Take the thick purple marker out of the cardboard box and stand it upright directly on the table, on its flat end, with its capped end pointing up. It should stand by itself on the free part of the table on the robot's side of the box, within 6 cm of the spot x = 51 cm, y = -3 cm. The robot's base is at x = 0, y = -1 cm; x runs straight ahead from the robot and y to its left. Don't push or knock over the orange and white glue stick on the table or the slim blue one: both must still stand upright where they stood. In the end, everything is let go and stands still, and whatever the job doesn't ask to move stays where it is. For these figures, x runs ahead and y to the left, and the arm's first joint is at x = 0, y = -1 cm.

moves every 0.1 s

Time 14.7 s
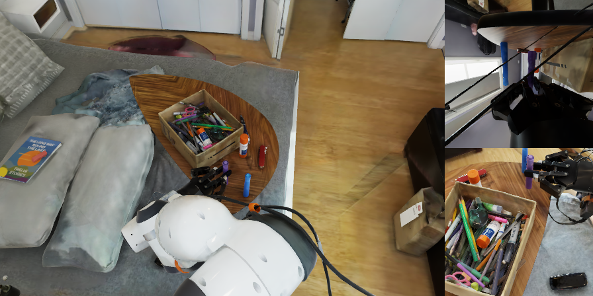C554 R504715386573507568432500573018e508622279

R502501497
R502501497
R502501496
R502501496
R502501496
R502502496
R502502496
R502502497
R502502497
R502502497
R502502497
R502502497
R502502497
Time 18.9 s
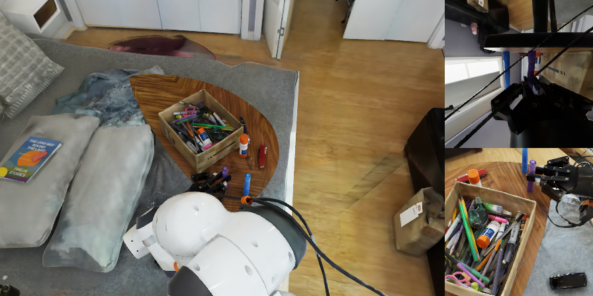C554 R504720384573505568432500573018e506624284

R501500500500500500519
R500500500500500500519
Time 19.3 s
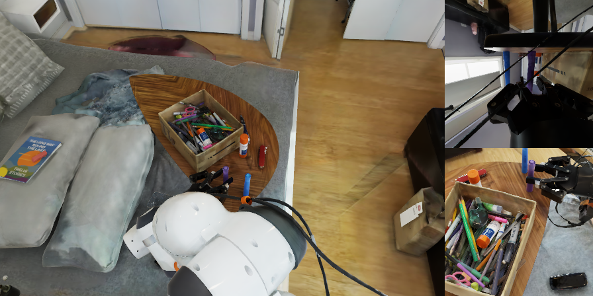C554 R504720384573505568432500573036e506624284

hold
hold
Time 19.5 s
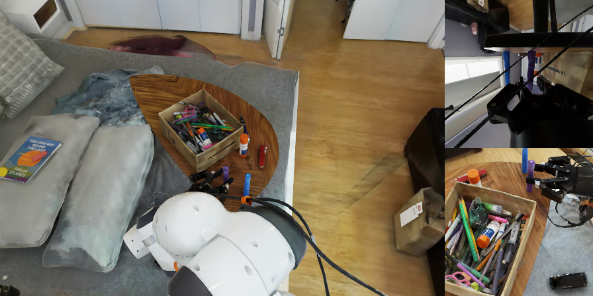C554 R504720384573505568432500573037e506624284

hold
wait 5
R495500496500500500516
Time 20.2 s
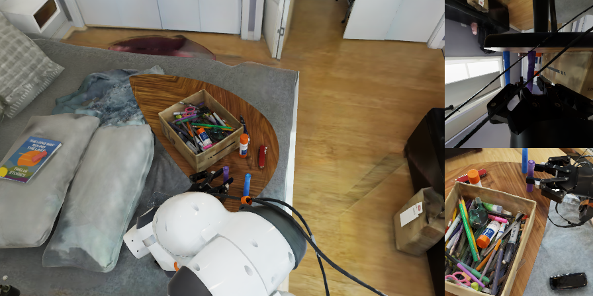C554 R504720384573505568432500573038e506624284

R491499492500500500516
R483496484500500500529
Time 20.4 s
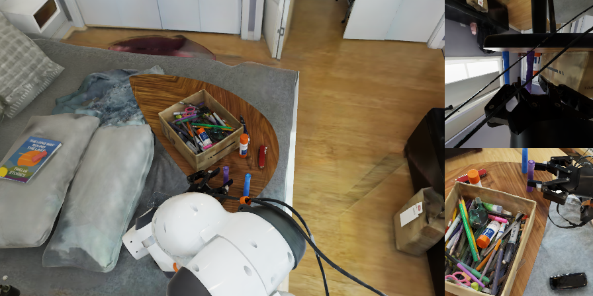C554 R502720383573505569431500573051e506624284

R478492477500501500519
R473484471500501500531
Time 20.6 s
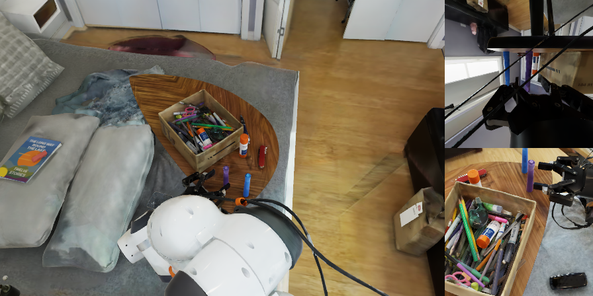C554 R499720381572504569431500572064e505624283

R471477469500501500525
R475468473499501500516
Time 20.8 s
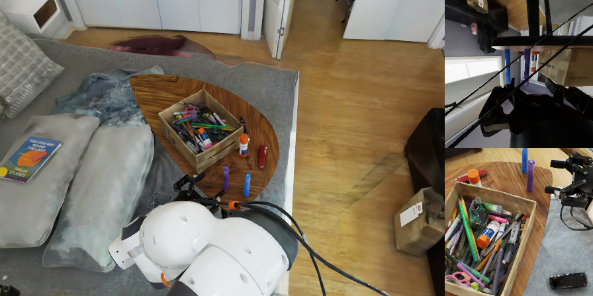C554 R494718376572504569431499572081e504623280

R479463477499501500507
R489470484
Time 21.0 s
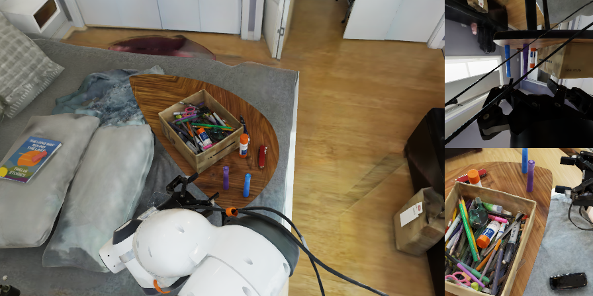C554 R491713374572504569431498572084e504622277

R496479490
R501489493
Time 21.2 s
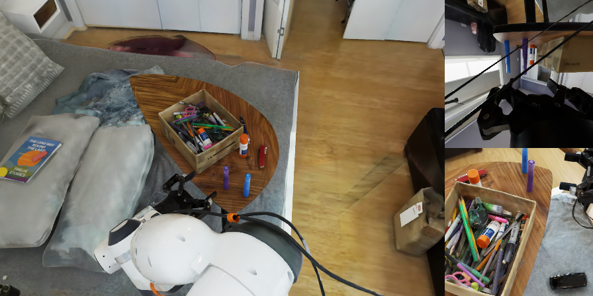C554 R490710373572504569431498572084e505621274

R503495495498502499500
R503498495498502499500
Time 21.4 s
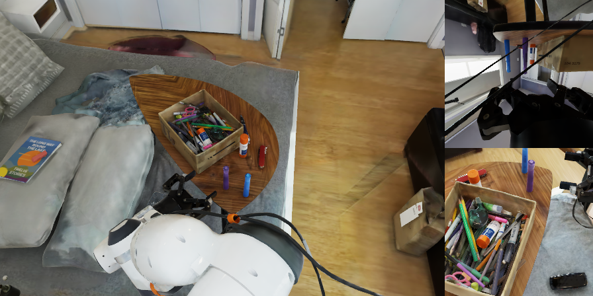C554 R490710373572504569431498572084e505621274

R502498495498502499500
R502498495
R502497495
R502497496
R502497496
R502497496
R502497496
R502497496
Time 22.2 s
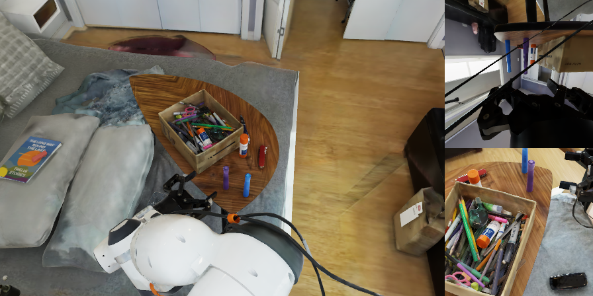C554 R490710372573505569431498573084e505621274

R501497496
R501497497
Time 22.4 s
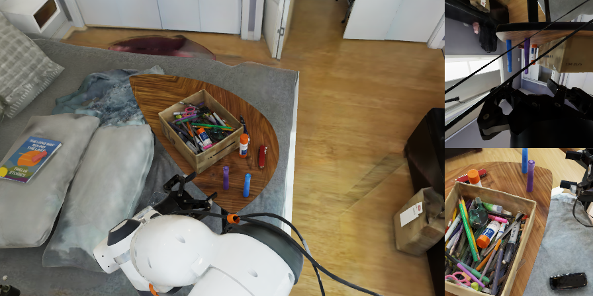C554 R490710372573505568432499573084e505621273

R501497499
R501498500
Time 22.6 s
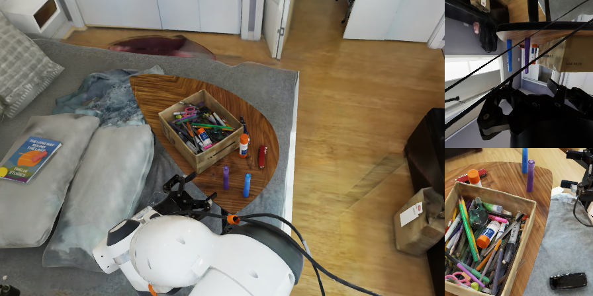C554 R490709371573505568432500573084e505620273

hold
hold
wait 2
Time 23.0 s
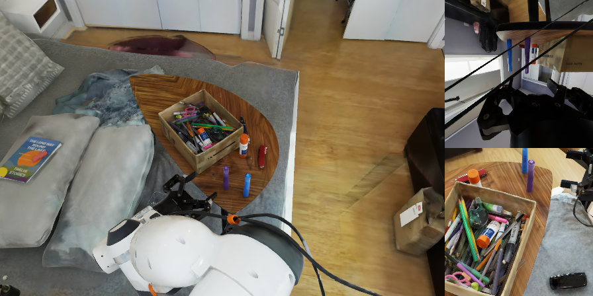C554 R490709371573505568432500573084e505620273

hold
hold
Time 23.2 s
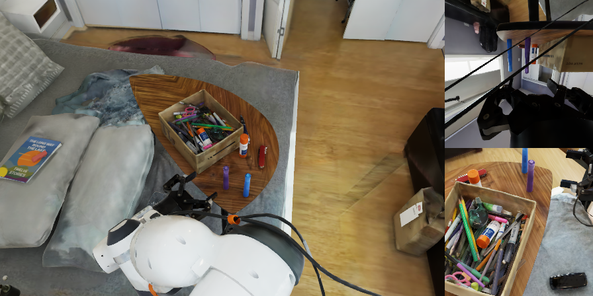C554 R490709371573505568432500573084e505620273

hold
hold
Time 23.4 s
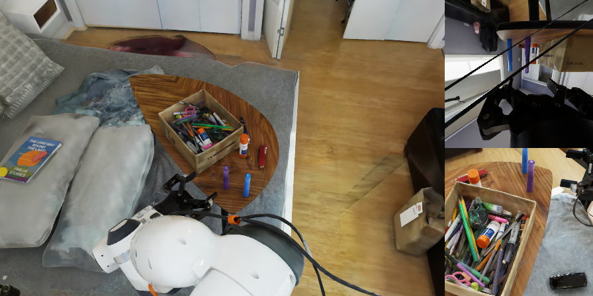C554 R490709371573505568432500573084e505620273

hold
hold
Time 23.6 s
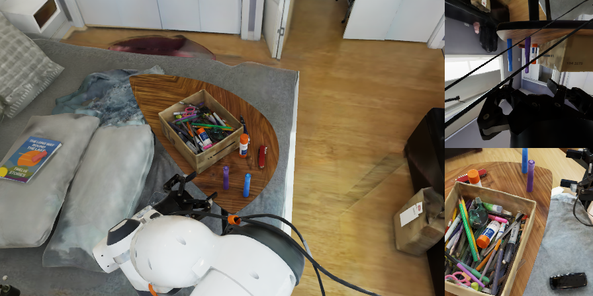C554 R490709371573505568432500573084e505620273

hold
hold
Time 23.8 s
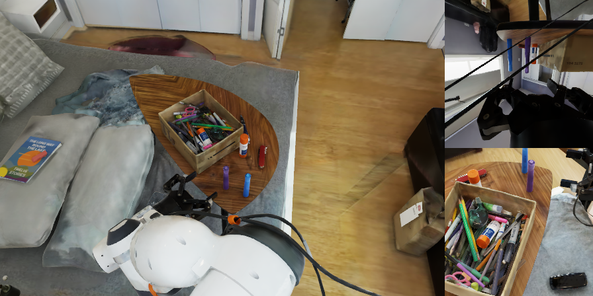C554 R490709371573505568432500573084e505620273

hold
hold
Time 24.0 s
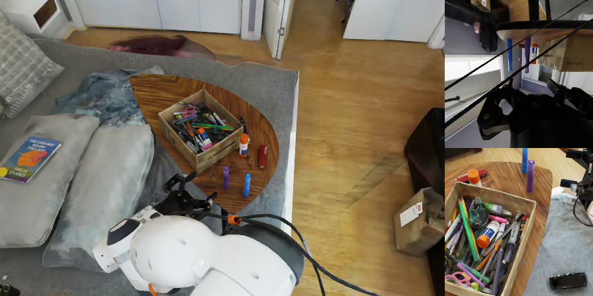C554 R490709371573505568432500573084e505620273

done
